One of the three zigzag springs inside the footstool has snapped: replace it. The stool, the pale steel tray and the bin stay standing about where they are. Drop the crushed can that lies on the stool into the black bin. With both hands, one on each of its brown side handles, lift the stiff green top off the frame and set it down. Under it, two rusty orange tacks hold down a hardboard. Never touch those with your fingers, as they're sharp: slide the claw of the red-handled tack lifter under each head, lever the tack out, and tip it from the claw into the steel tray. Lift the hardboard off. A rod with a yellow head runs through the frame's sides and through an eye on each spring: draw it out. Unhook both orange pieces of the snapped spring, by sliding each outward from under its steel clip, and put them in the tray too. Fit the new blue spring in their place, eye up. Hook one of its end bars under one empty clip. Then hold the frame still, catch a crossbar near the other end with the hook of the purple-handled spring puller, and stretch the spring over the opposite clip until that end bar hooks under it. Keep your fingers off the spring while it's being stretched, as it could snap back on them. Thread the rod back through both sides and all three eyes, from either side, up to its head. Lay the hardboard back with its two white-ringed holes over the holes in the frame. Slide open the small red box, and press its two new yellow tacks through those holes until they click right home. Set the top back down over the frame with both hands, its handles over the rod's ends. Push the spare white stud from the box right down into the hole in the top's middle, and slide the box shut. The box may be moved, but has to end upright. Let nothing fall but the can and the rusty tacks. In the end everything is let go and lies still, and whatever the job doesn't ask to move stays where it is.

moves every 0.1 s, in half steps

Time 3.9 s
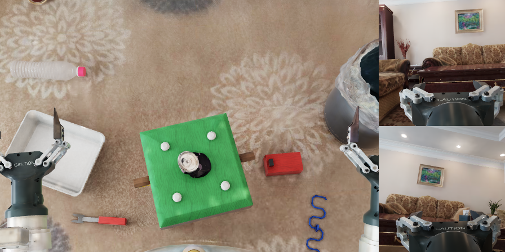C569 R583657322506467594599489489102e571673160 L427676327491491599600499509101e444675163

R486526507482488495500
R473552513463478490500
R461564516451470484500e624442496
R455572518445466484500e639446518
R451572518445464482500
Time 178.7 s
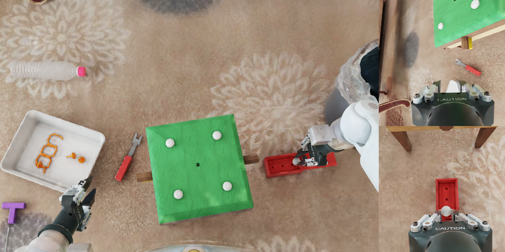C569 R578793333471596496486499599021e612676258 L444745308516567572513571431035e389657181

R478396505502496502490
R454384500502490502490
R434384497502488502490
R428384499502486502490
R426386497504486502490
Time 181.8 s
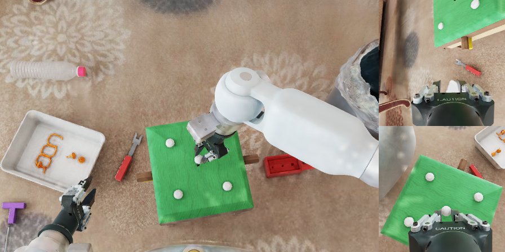C569 R506754323474595485444498583021e599666285 L444745308516567572513571431035e389657181

R498512494
R498514490e500486510
R500510492e503482512
R506506502
R506506502
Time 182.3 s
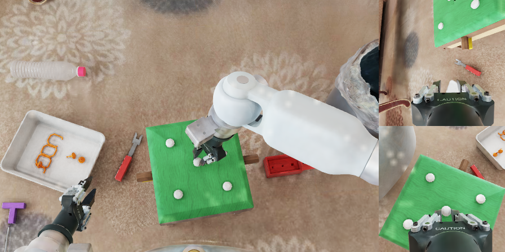C569 R505756322474595485444498583021e599664286 L444745308516567572513571431035e389657181

R504508498
R502508498
R502510498e498490508
R502512498e498488510
R504510500
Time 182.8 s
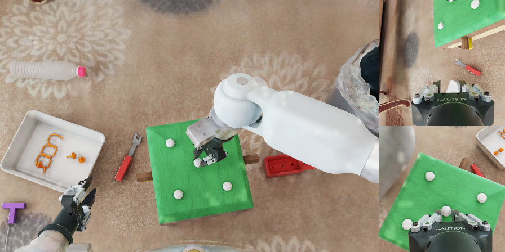C569 R506758322474595485444498583021e599663287 L444745308516567572513571431035e389657181

R502512498
R500512500
R500514500
R500514498
R502514500
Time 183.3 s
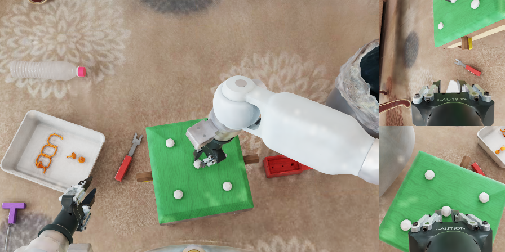C569 R506760322474595485444498583021e598664287 L444745308516567572513571431035e389657181

R502514500
R500500500
hold
R500500500
hold
R500500498500500500514
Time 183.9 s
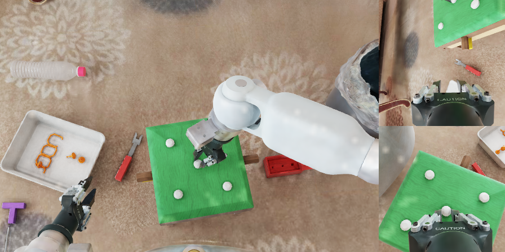C569 R506761322474595484444498583021e598664287 L444745308516567572513571431035e389657181

R500500500500500500509
R500500500500500500507
hold
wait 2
R504474500
R510448502
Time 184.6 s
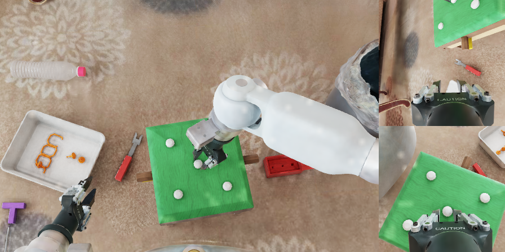C569 R506758321474595484444499583029e600663286 L444745308516567572513571431035e389657181

R533452513502504500480
R555472514502508498480
R593494514502514494486
R613502521504518494500
R625508522502520492500
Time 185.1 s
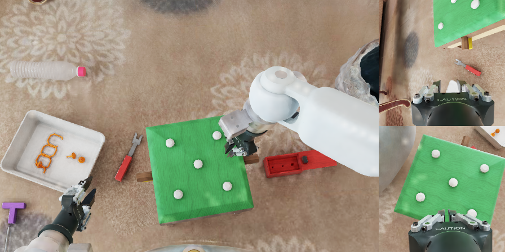C569 R527754326477597489454499589009e612657280 L444745308516567572513571431035e389657181

R623510516502518492500
R621518518502518494500
R623528516502518494500
R619544517502518494500
R617554517502518494500
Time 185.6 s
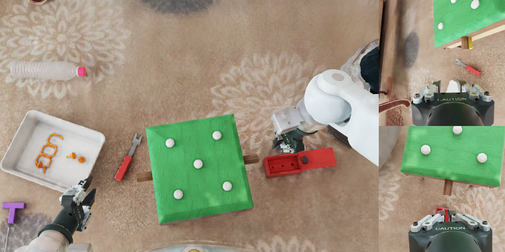C569 R557761331481598495468499595009e623653270 L444745308516567572513571431035e389657181

R611566515502518492500
R607574515502516492500
R601584513500514494500
R603590511500516494500
R589586510500514494500
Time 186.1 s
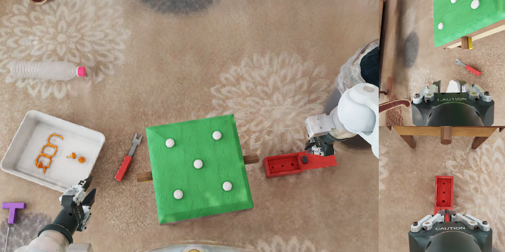C569 R582780335485599499481498598009e623657266 L444745308516567572513571431035e389657181

R578578506500512494500e478538497
R546564504500508496500e476536499
R520552499
R502526500
R504508500
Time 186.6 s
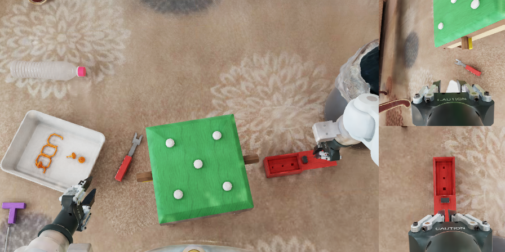C569 R590792336488599499486499599009e618663267 L444745308516567572513571431035e389657181

R504502500
hold
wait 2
R498520498
R494538498
R484536493498498500500
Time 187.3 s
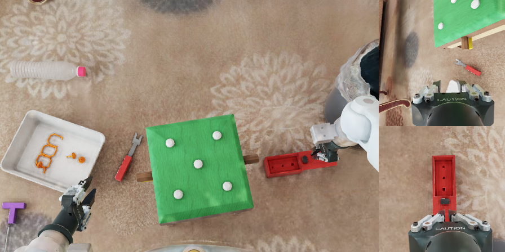C569 R589797336487599499485499599009e616665268 L444745308516567572513571431035e389657181

R480526493
R460512494
R443504489
R425500487
R421500488
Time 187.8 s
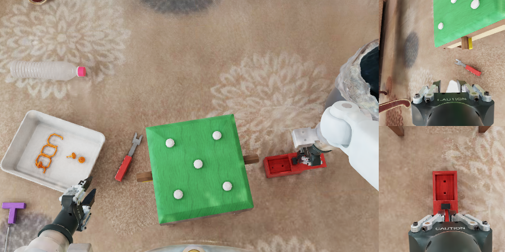C569 R577799334488599499485499599009e613668269 L444745308516567572513571431035e389657181

R425500487
R429498487
R435498489
R441500489
R468500493e490514494
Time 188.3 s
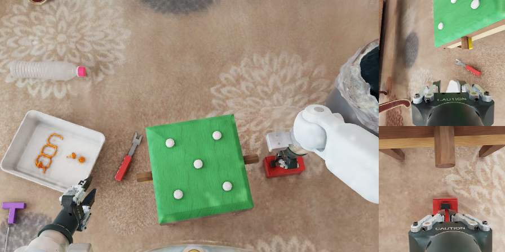C569 R563799332488599499485499599009e610670270 L444745308516567572513571431035e389657181

R486500495e496510492
R514476499500500502540
R534454502500500502540
R542412496500500500540
R531382487500500500521
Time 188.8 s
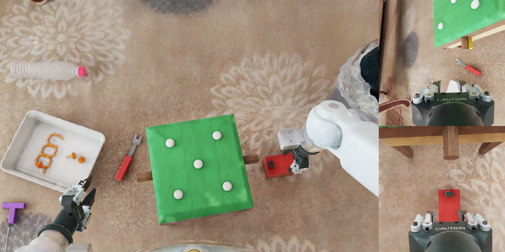C569 R570788330488599498485500599053e617665266 L444745308516567572513571431035e389657181

R519368485502498502510
R519368481
R513396485
R508426492e529472471
R502464492e511492481
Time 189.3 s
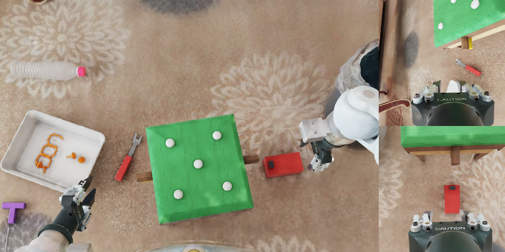C569 R574763326487599499484499599059e629653258 L444745308516567572513571431035e389657181

R500488498
R500500496
hold
hold
hold
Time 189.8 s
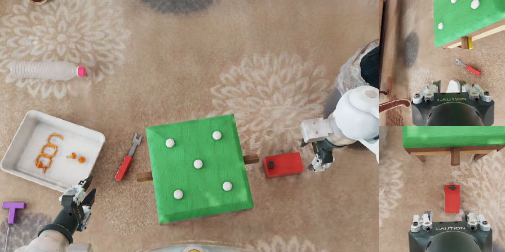C569 R574762326487599499484499599059e630653258 L444745308516567572513571431035e389657181

hold
hold
hold
hold
hold
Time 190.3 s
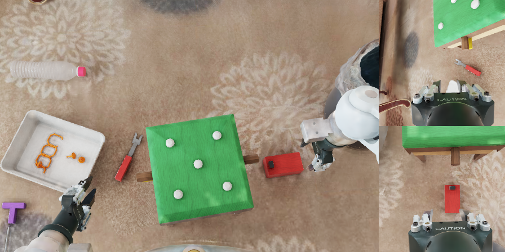C569 R574762326487599499484499599059e630653257 L444745308516567572513571431035e389657181

hold
hold
hold
hold
hold
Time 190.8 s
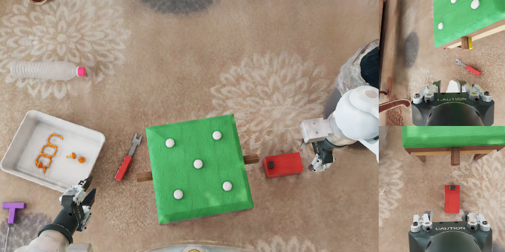C569 R574762326487599499484499599059e630653257 L444745308516567572513571431035e389657181

done
